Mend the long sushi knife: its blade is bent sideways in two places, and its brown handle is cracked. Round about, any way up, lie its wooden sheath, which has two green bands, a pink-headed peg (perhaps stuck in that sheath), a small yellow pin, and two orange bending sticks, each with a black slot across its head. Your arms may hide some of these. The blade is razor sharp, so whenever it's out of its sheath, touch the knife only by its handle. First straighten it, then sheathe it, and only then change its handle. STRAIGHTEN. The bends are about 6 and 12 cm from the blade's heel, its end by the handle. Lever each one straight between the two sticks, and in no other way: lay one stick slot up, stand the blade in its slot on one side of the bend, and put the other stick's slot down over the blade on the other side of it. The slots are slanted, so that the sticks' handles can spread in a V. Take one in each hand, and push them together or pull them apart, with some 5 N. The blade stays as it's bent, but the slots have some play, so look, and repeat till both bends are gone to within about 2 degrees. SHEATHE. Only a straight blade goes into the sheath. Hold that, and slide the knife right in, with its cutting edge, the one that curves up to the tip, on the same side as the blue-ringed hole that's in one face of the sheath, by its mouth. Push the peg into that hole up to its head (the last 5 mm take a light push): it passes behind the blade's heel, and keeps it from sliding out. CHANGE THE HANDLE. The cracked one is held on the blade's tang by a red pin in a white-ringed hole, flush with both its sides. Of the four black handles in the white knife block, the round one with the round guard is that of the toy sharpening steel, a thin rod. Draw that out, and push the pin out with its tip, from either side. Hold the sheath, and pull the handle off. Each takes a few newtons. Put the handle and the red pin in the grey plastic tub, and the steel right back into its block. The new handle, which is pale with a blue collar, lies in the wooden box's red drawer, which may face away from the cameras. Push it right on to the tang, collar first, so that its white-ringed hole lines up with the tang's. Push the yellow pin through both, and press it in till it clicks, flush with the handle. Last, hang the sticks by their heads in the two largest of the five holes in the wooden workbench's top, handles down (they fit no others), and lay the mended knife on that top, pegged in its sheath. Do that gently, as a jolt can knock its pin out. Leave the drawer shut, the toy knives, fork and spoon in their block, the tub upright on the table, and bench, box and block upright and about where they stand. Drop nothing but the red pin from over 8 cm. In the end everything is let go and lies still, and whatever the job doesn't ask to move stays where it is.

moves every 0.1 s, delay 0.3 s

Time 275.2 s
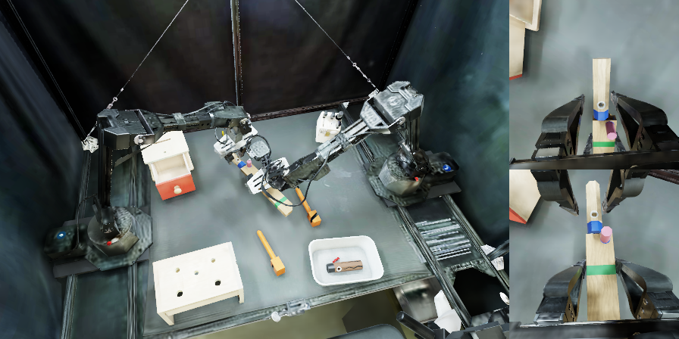C552 R499713407457571556576496564042 L480707423485598513573502568039

R502517501499500498490 L481489472508508505500
R503520502499500497490 L479493469509508505500
R504520502499500497490 L478496467509508506500
R505521503499501497490 L478497467509509505500
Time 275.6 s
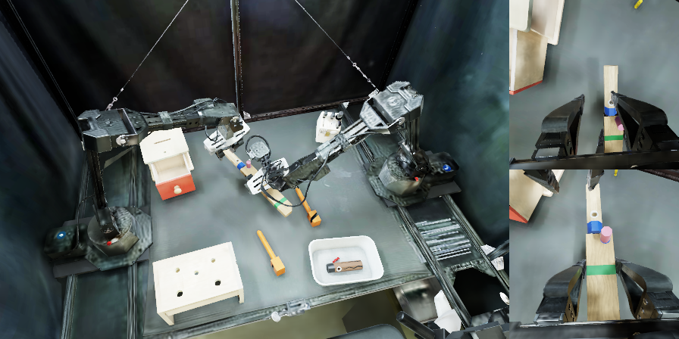C552 R498714407456571555576497565042 L473700420482596520576500566039

R506522503499501497490 L476499467509509506500
R507523505499501496490 L477500470508508506500
R507521505500501496490 L476504471508508506500
R506517506500501497490 L473508471508508506500
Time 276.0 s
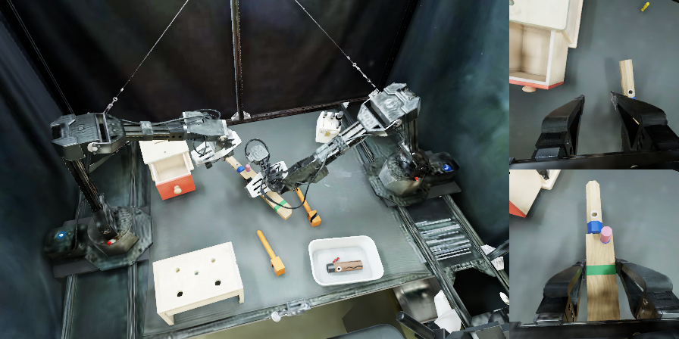C552 R498717405456572553576497565042 L465697409479592532581498558039

R506516506 L475509474507507506500
R506515506 L474511476506507506500
R506515507 L472513476507507506500
R505514506 L475513479506506506500
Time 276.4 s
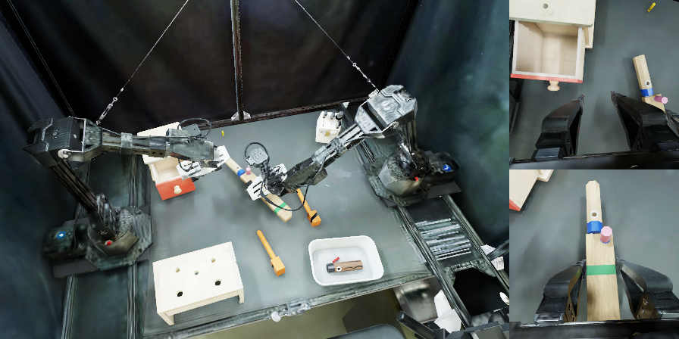C552 R498721405457573552575497566042 L456697400478587543586497551039

R505512506 L474517482506505506500
R506511505 L470522484506505506500
R506509506 L479518489504504505500
R506509506 L482519495502503504500
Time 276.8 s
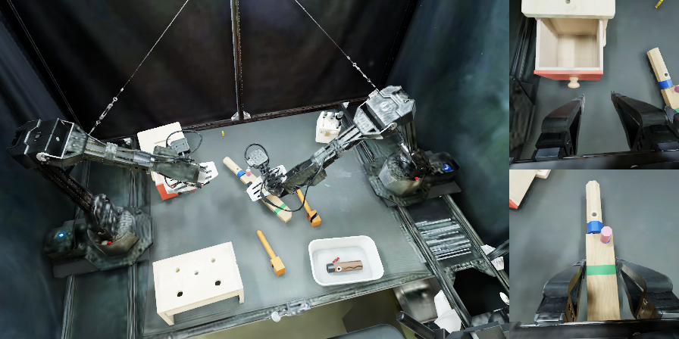C552 R498722405457574552575497566042 L448700392477584550589497545039

R504507505 L481523501502502503500
R502504503 L482525508501502503500
R502503500 L486522514501501503500
R501502501 L487516521
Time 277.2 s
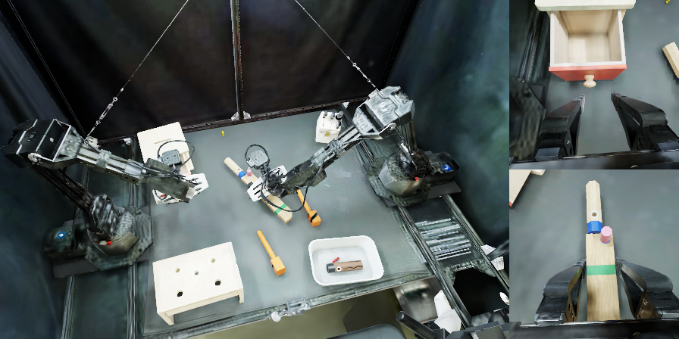C552 R499724406458574553576496565042 L440706389477580555591498541039

L486513524500500503500
L486509526500500503500
L486506526
L486505527
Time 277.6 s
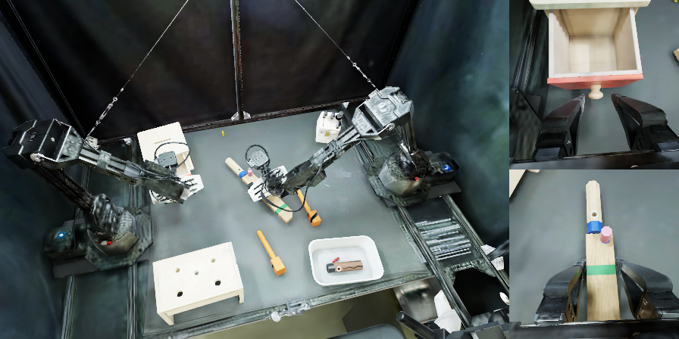C552 R499725406459574553576496565042 L436711394478579556592497540039

L486505527
L486505527
L486505526
L486505525
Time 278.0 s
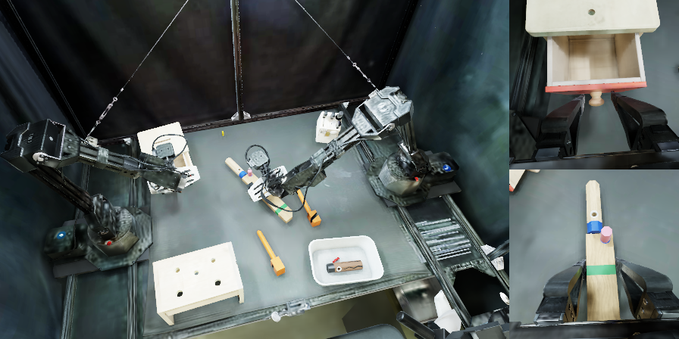C552 R499725406459574553576496565042 L432712404478579557592497540039

L487505524
L489505519
L492505515
L494505512
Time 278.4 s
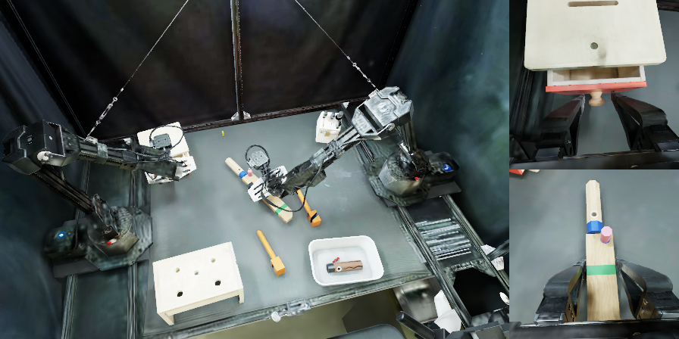C552 R499725406459574553576495565042 L428712413477579557592497540039

L496505512
L497505508
L499504505
L501503503
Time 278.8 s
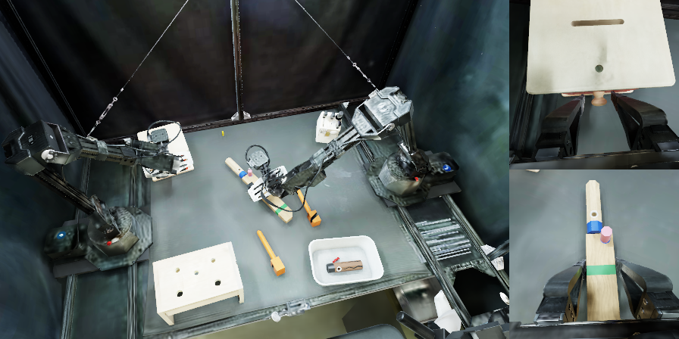C552 R499725407459574553576495565042 L425712418477579557592498540039

L500503503
L502499497
L504497493
L505494490
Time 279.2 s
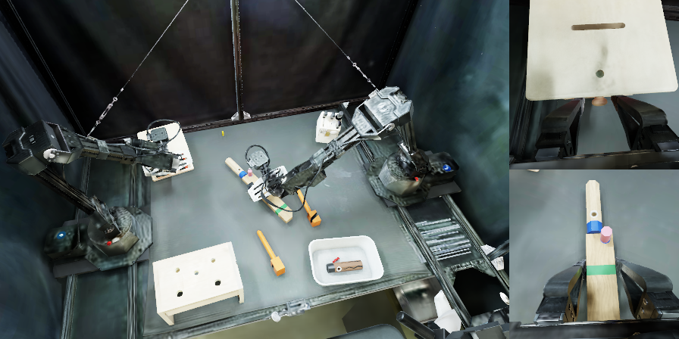C552 R499725407459574553576495565042 L425712419477579557592498540039

L507495492
L507497492
L507497493
L506497492
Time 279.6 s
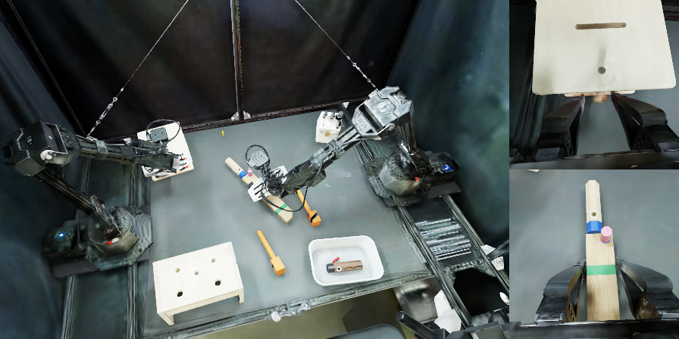C552 R499725407459574553576495565042 L425711418475579557591499541039

L506497492
L506497492
L507496493
L506497494
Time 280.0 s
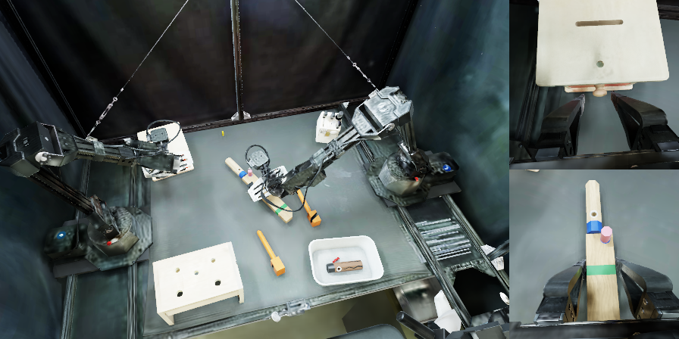C552 R499725407459574553576495565042 L426709415475579557591499541039

L504499496
L504501498
L504501498
L504501498
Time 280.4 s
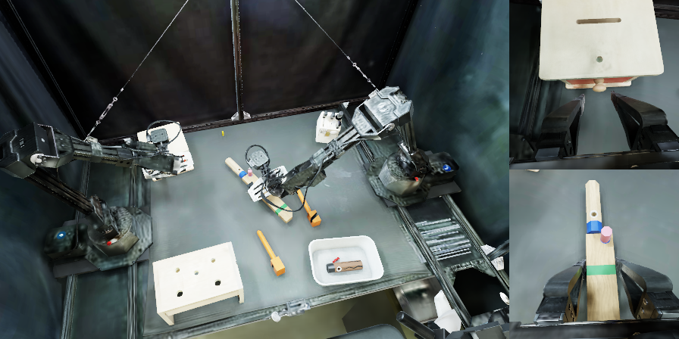C552 R499725407459574553576495565042 L426708413475579557591499541039

L504501498
L503501499
L502501499
hold
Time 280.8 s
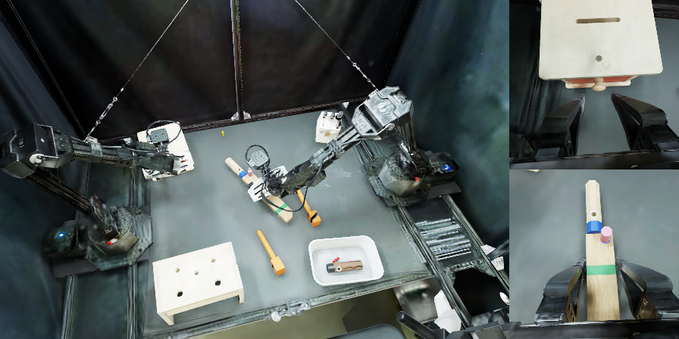C552 R500725407459574553576495565042 L427708413475579557591499541039

hold
hold
hold
hold
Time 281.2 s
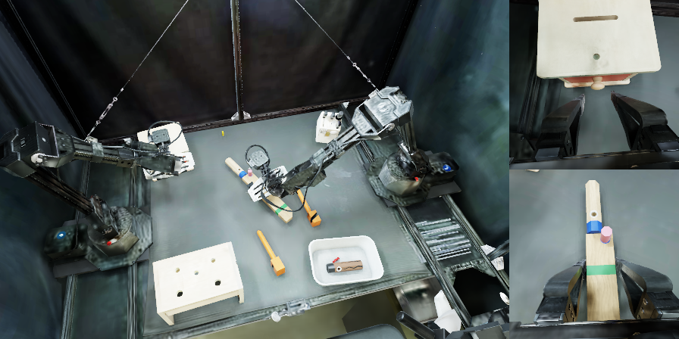C552 R500725407459574553576495565042 L428708413475579556592500540039

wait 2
L515496501499503500500
L529492502498506500500
L534492501498508500500
L535492504498508500496
L538491507498509499500
L535492508498509499500
